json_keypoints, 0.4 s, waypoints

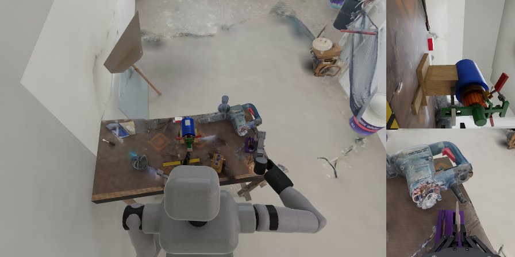R 496 -358 105, 81 -14 -57, -17 -99 1, 4. L 424 62 82, 97 -25 0, 0 0 100, 24. Camera -120 -3 1292, 52 3 -85, 1 -100 -3
{"right": {"points": [399.1, -341.1, 173.0, 498.4, -346.6, 104.8, 494.3, -370.1, 104.9]}, "left": {"points": [308.0, 92.3, 82.4, 424.0, 61.9, 104.3, 424.0, 61.8, 60.6]}}

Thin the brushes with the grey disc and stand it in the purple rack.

{"right": {"points": [398.9, -341.7, 162.7, 497.9, -349.2, 94.5, 494.4, -368.9, 94.6]}, "left": {"points": [308.6, 92.9, 82.7, 424.8, 62.8, 104.9, 424.7, 62.7, 60.5]}}
